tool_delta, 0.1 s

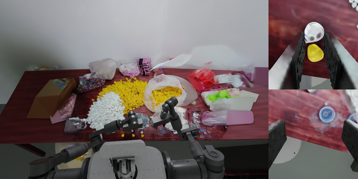R 201 1138 494, 0 100 0, 95 0 32, 61. L -30 1220 487, 0 100 0, 98 0 20, 19. Camera 1252, -1 79 62, 100 1 0

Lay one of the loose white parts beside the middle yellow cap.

R500500500500500500499 L500501504500500500495
